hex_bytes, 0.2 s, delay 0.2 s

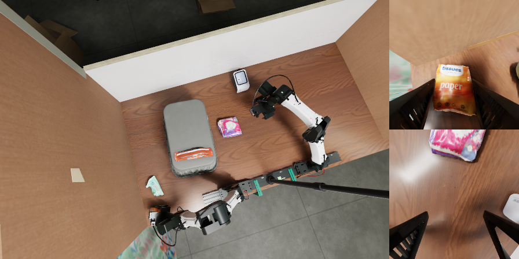R 400 1061 361, -13 99 -7, -49 0 87, 92. L -230 1176 -246, -75 66 8, 10 0 100, 64. Camera 1190, 0 97 22, 100 0 0

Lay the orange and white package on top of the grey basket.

8008008008008008000348098027FE7FB7FB7FE772
